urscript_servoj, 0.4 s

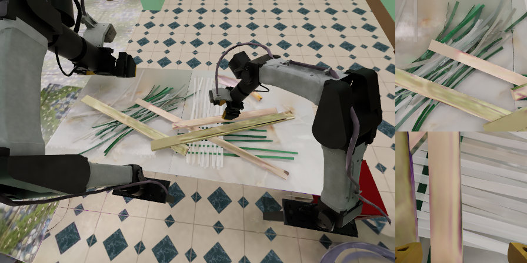R joints 36 127 104 -54 -27 -69, 345 34 77, -10 49 -86, 95 30 6, 58. L joints 14 77 98 -83 6 12, 277 361 315, 49 3 -87, 2 -100 -2, 94. Camera -55 36 619, 46 14 -88, 16 -98 -7
servoj([0.6277, 2.2193, 1.8182, -0.9366, -0.4637, -1.2109]) # right
rq_move(97) # right
servoj([0.2359, 1.3397, 1.7148, -1.4440, 0.0984, 0.2064]) # left
rq_move(0) # left

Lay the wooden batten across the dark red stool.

servoj([0.6409, 2.2828, 1.7990, -0.9255, -0.4604, -1.2047]) # right
rq_move(98) # right
